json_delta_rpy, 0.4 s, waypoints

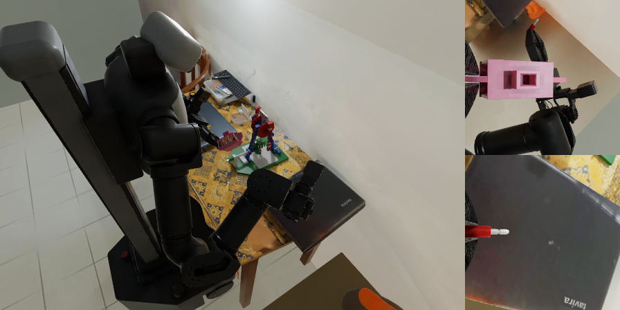R 359 -384 151, 43 26 -87, 52 -86 0, 11. L 197 -67 255, 21 -98 -4, -71 -18 68, 6. Camera -62 -707 959, 30 60 -74, 89 -45 0

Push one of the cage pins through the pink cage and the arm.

{"right": {"position": {"x": 0.1, "y": 0.1, "z": -0.2}, "grip": 0.00}, "left": {"position": {"x": 114.3, "y": -30.8, "z": -86.5}, "rotation": {"roll": 14.1, "pitch": 8.5, "yaw": 18.3}, "grip": 0.00}}
